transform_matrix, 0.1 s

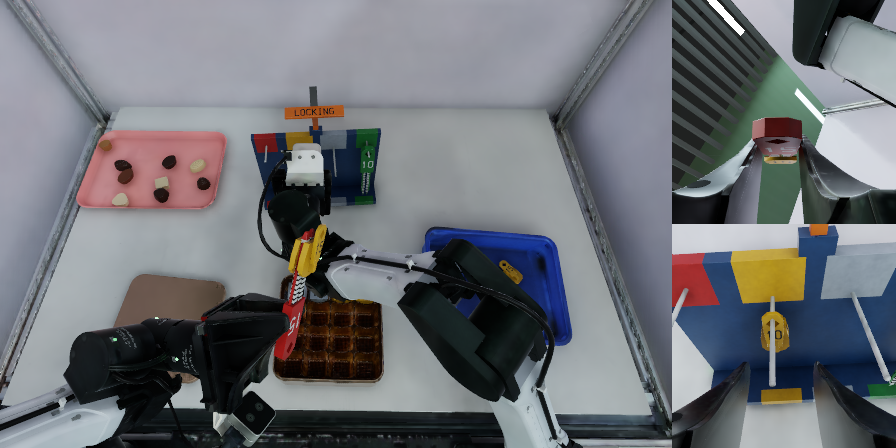R 468 40 140, 100 3 -10, 2 -100 -2, 42. L 132 26 356, -15 -92 35, 63 -36 -69, 26. Camera 27 -23 737, 49 1 -87, 1 -100 0
right matrix: 0.096 0.023 0.995 0.468 -0.021 -0.999 0.026 0.040 0.995 -0.023 -0.096 0.140; gripper: 0.042
left matrix: -0.765 0.626 -0.150 0.132 -0.117 -0.364 -0.924 0.026 -0.633 -0.689 0.352 0.356; gripper: 0.026

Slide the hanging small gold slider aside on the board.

right matrix: 0.123 0.058 0.991 0.479 0.010 -0.998 0.057 0.046 0.992 0.003 -0.124 0.132; gripper: 0.040
left matrix: -0.765 0.626 -0.150 0.132 -0.117 -0.364 -0.924 0.026 -0.634 -0.689 0.351 0.356; gripper: 0.000
